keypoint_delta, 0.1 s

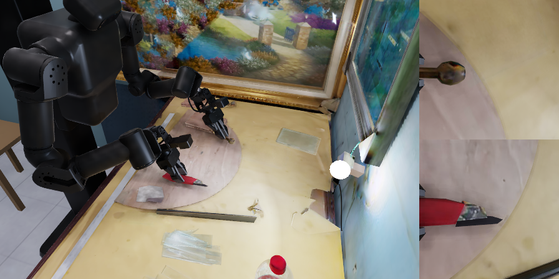R -101 778 731, 45 89 -11, -24 0 -97, 31. L 71 770 980, 50 80 -34, -66 9 -75, 15. Camera 834, 1 63 78, 100 -1 0

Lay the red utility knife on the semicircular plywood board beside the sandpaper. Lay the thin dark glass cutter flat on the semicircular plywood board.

R504505504492500472507500532 L495507495506499510487503487
